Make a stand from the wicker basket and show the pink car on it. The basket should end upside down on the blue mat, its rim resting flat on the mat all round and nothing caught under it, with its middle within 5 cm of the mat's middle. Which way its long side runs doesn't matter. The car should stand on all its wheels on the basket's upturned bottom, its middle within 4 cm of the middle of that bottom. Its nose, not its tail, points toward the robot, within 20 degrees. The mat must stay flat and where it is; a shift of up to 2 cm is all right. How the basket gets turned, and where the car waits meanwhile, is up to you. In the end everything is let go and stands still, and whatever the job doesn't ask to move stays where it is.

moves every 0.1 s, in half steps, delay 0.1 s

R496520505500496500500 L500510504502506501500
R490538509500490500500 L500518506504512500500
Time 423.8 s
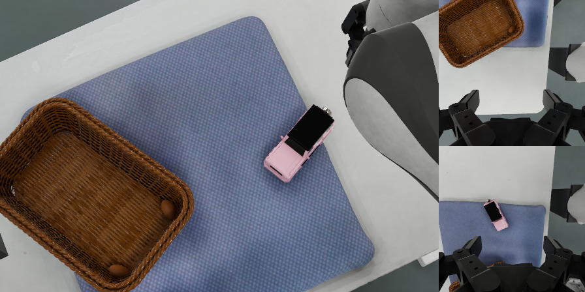C570 R544680335499600499542500409085e596613228 L434679284501600499543499410085e483613175

R484566515501484498500 L500532513509520499500
R479592518501480498500 L501544515511528500500
R479598518501478498500 L501550513510528497500
R479604516499476497500 L501552513511530498495
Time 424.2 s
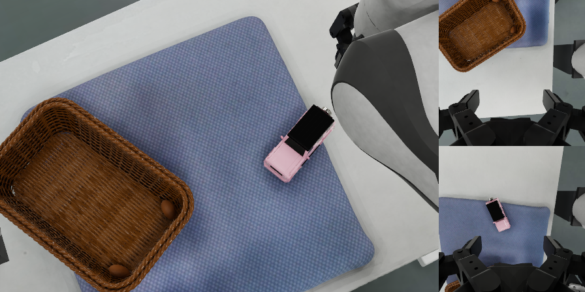C570 R541689338499600500549500413085e595611231 L433682286500600503533502406085e482613175

R480602518501476498500 L501554515511532498495
R480604518501476498500 L501554515513532499500
R486582514501480498500 L502544511510526497500
R486582514501480498500 L502544511510526497500
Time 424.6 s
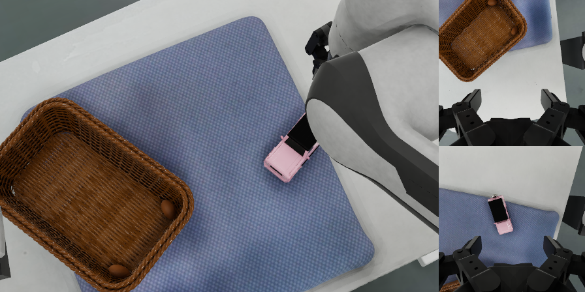C570 R538702341499600499557500418085e593608238 L433689288502600508520507402080e480613174

R487584519501478498500 L503546514511528498500
R484594520501476498500 L503552516511532498500
R490580515501480498500 L504544512510524497500
R488586515501480498500 L503548514510526497495
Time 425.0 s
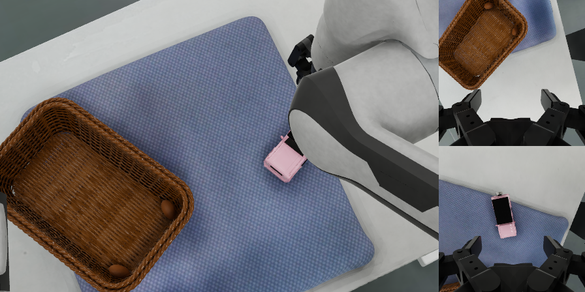C570 R535713343499600500565500424085e589606246 L433694290503599512507511401080e477612173

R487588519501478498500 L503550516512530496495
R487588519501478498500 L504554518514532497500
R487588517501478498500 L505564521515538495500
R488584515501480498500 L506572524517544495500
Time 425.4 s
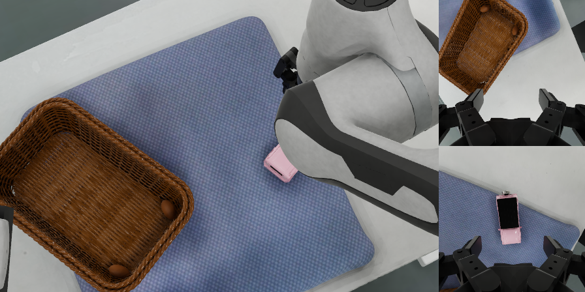C570 R532724346499600500571501430085e585604255 L432700293505598517493517402075e473611175

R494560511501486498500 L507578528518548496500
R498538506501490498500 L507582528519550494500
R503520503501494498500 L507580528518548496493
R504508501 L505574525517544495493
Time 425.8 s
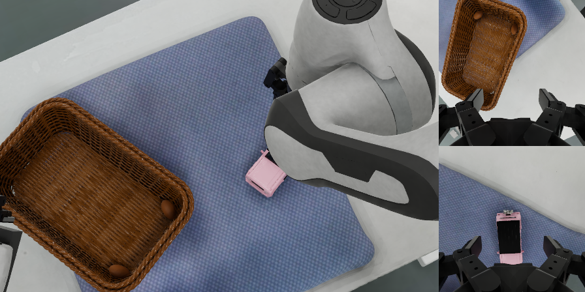C570 R531731347500600499575500433085e581603261 L432710297511597523470526408072e467610178

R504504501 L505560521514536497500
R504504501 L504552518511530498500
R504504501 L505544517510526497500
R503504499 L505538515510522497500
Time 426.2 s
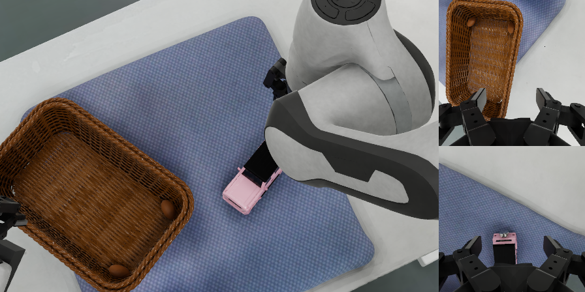C570 R531731347500600500575500434085e581603262 L433718299516595527456531416067e461608183

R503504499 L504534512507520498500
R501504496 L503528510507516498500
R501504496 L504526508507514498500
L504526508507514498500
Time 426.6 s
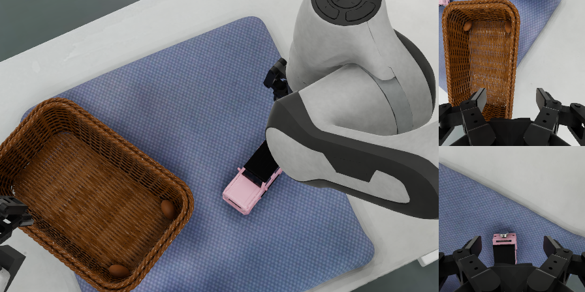C570 R531731347500600500576500435085e581603262 L433721301519594528449534421067e457607186

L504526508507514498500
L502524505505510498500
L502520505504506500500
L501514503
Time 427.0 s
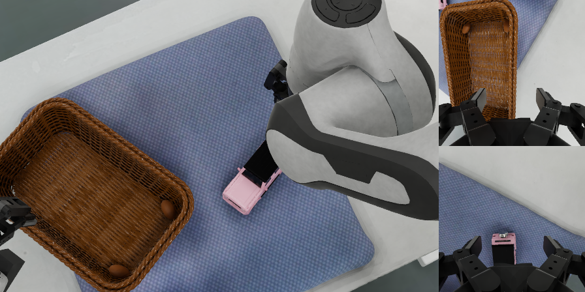C570 R532732347500600500576500435085e581603262 L433723302521593529445536425067e456607188

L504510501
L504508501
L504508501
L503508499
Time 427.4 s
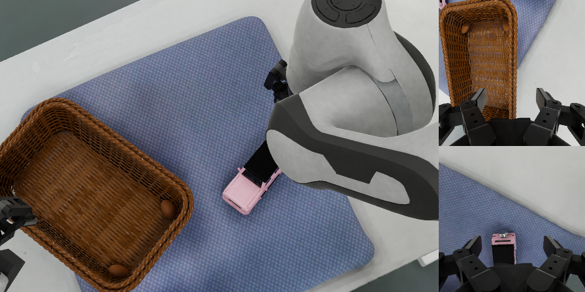C570 R532732347500600500576500435085e581603262 L433724302521593530444536425067e455607189

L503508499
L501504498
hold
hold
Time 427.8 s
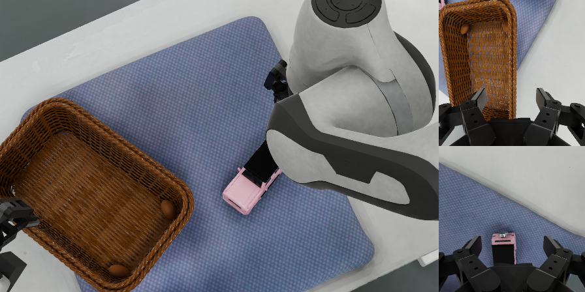C570 R532732347500600500576500435085e581603262 L433725302521593530444537425067e455607190

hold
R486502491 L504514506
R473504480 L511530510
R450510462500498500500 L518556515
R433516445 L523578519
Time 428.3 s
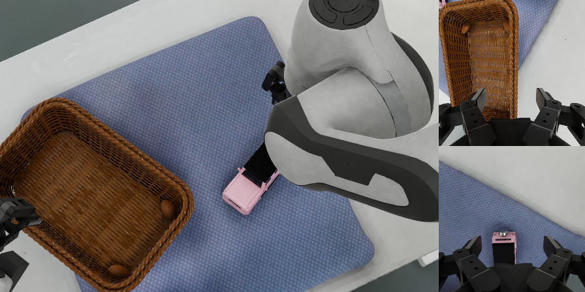C570 R530732345500600500577500436085e581603262 L434727303522592531445538426067e454606193

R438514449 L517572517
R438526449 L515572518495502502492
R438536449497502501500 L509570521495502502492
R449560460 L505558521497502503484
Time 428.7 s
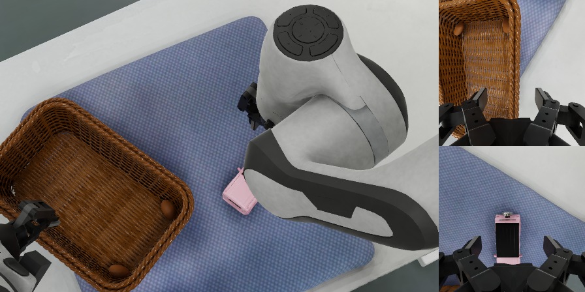C570 R521734338501600502578500438085e579603263 L438738305523592531445539426059e452605204

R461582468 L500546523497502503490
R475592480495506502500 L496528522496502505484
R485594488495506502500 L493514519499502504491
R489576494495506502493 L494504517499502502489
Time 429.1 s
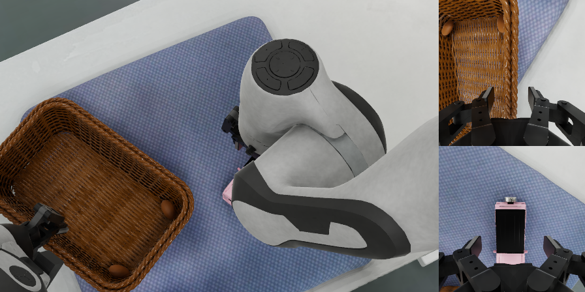C570 R517745335501600502579500438085e573604269 L439744306522593529444537425040e452605214

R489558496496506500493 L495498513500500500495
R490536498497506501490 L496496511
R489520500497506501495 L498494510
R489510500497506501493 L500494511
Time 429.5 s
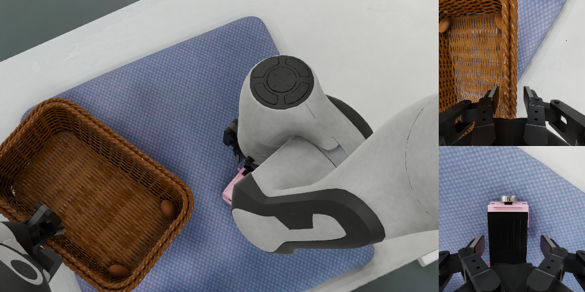C570 R517752334501600501579500438073e569605275 L438745307521593530444537425035e453605216

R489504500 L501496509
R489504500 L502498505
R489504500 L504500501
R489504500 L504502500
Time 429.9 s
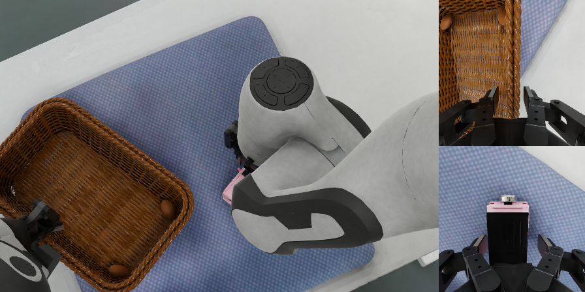C570 R517752334501600500578500438070e568605275 L438744308521593530444537426035e453605216

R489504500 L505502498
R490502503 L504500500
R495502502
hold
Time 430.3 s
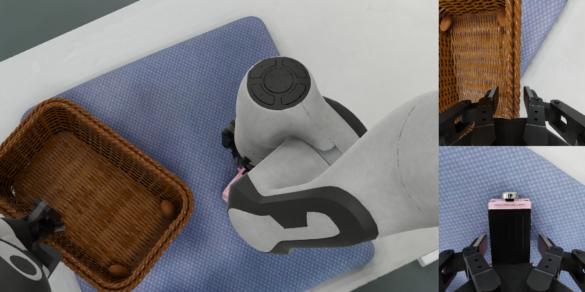C570 R516752334500600500577500436070e568605276 L439744308522593529444537426035e453605216

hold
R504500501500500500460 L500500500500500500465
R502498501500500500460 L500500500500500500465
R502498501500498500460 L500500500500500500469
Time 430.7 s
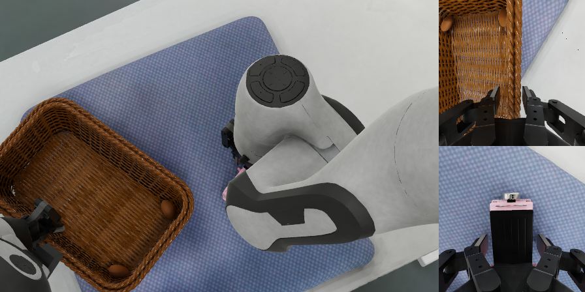C570 R516753335500600499577500436058e567606276 L439744308522593529444537426022e453605216

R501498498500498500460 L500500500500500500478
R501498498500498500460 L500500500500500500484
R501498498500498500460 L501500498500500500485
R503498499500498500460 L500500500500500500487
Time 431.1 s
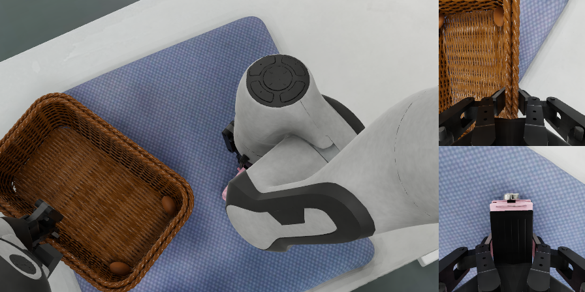C570 R516753335500600500577500436047e567606276 L439744308522593529444536425013e453605217

R503498499500498500460 L500498500500500500487
L500496500502500501488
hold
hold
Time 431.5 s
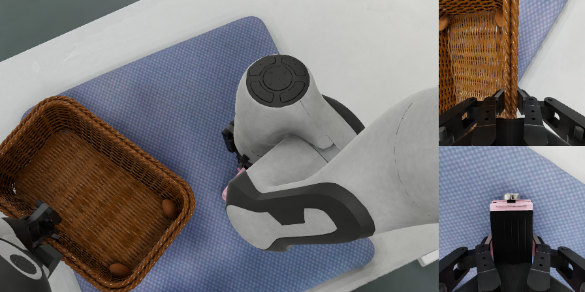C570 R516753335500600500577500436047e567606276 L438745308522593529444536425013e453605217

hold
hold
R503486499 L502474501
R503472499 L502450501
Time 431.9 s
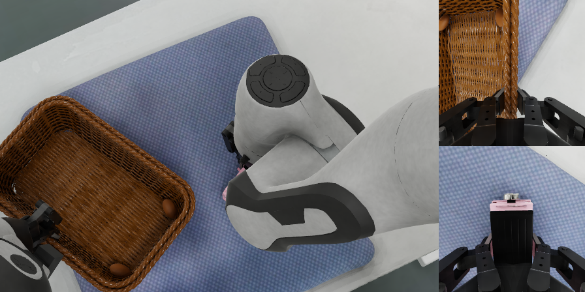C570 R516753335500600500577500437047e568605276 L439744308521593529443536426013e453605215

R509452503500496500490 L506422502494494493490
R519436507501492498490 L515402499490490488490
R542436518501480498490 L523400500479484482490
R564442530500470500490 L528406504472480479490
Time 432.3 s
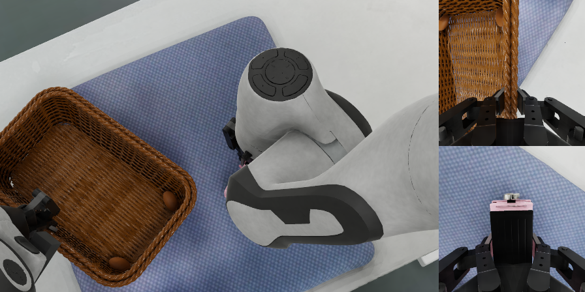C570 R517747335500600500580500440047e571605272 L440733309524594525447534422013e453605207

R582454539500462500490 L533420508464478476490
R596466540500456500490 L533432508460476477490
R576478526501466498490 L521458506468482484490
R576480524501464498490 L513470505472486490490
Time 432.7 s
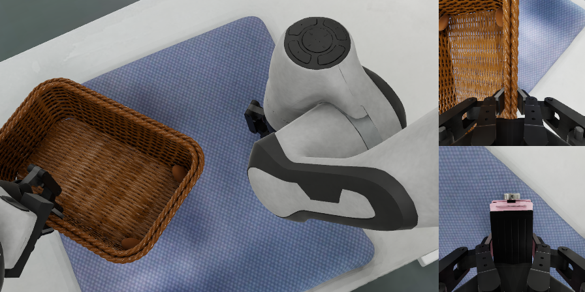C570 R528742342499600500590501457047e576604268 L446721310534593513459527413013e454605202

R573482523501462496490 L509482505475488493490
R564482522501468496490 L506490502479492494490
R563482521501470496490 L501496503484494496490
R557482519501472496490 L499502502490496498490
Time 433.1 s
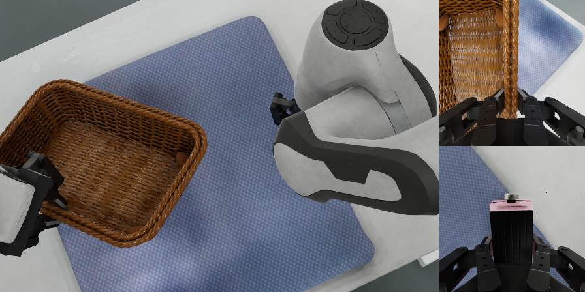C570 R536740346499600500596501472047e579604267 L448718311537593507464522409013e455604204

R554484516501474496490 L497506501492498499490
R548486514501478496490 L500506500494498500490
R543486512501482496490 L500504500494498500490
R535488509501486496490 L499504502494498498490
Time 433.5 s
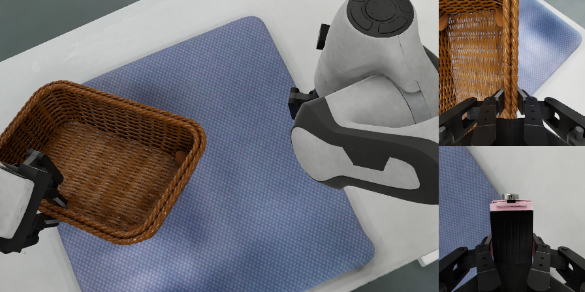C570 R542739349499600500599501483047e581603266 L448718311537593506465520409013e455604205

R531488507500488496490 L497504501
R531490507500488496490 L497504501
R531488507500488496490
R533488510501488496490
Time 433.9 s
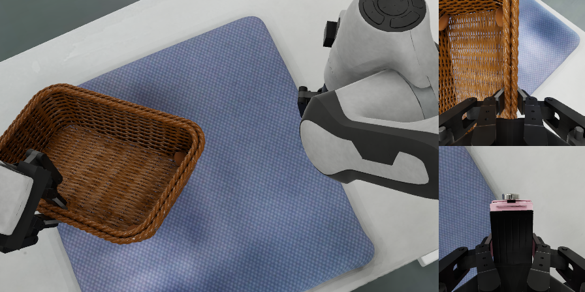C570 R544739350499600500599501489047e582603266 L447718311537593504465518408013e456604207

R527488508501492496490
R521490506501494496490 L504498501
R516490504
R515492501
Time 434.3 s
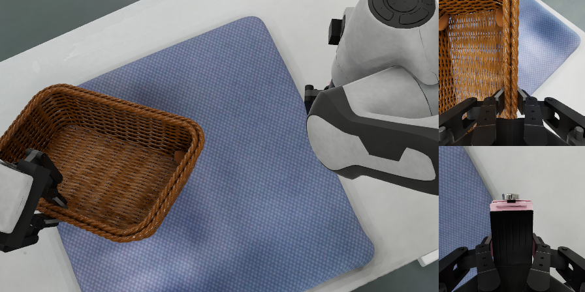C570 R546738351498600500600502492047e582603265 L447718311538593505466518408013e456604207

R515492501
R515492501
R510492502
R506494500
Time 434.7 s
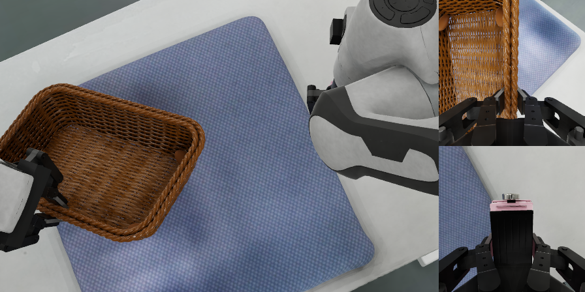C570 R548738351500600500600500493047e583603265 L447718311538593505466518408013e456604207

R500496500
hold
R496500499
R496502499
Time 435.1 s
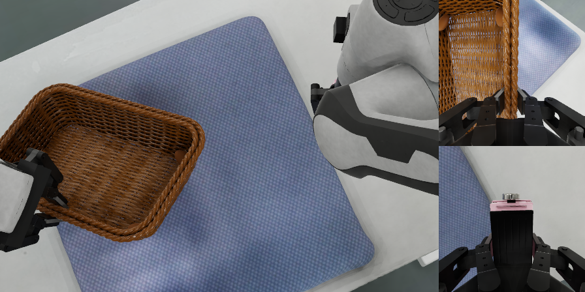C570 R548737351500600500600500493047e584603264 L447718311538593505466518408013e456604207

R496502499
hold
hold
hold
